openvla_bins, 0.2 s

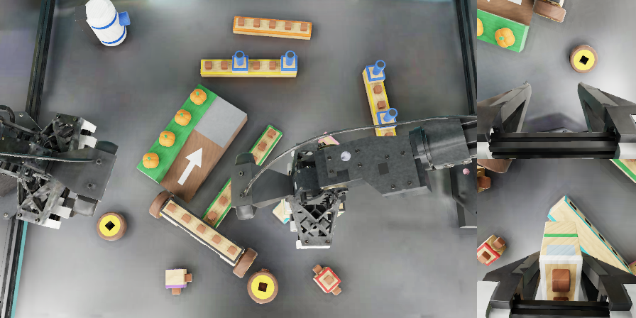R 105 76 681, -3 31 95, -1 -95 31, 31. L -230 38 640, 24 29 93, -26 94 -23, 50. Camera 774, -4 -25 -97

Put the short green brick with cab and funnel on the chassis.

113 98 138 131 109 68 0 128 128 128 128 128 128 210
